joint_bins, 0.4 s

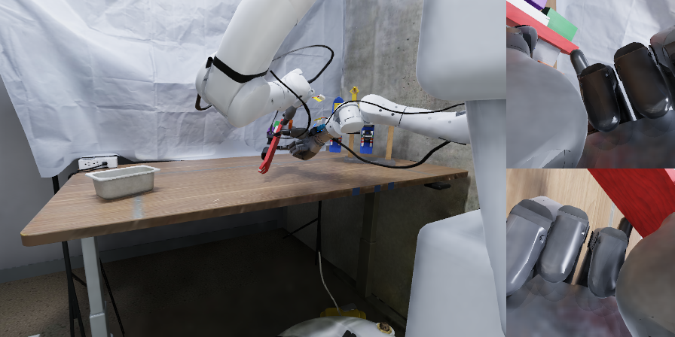R joints -56 -13 -24 -109 41 -36 -33, 572 27 125, 38 92 -11, -49 30 82, 49, tips -75 -136 221, -75 -198 222, -31 -144 124, -10 -148 122, 4 -150 111. L joints 36 36 50 -119 109 6 -24, 577 3 213, 79 20 -58, 59 -53 61, 35, tips -53 139 227, -51 184 227, -23 143 133, -3 147 129, 11 154 117. Camera -321 512 228, 90 -39 -20, -40 -92 0

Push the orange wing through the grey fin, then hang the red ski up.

113 114 150 104 151 100 128 10 128 128 128 128 128 128 128 128 128 128 128 128 128 128 128 139 154 113 113 114 131 138 103 128 128 128 128 128 128 128 128 128 128 128 128 128 128 128
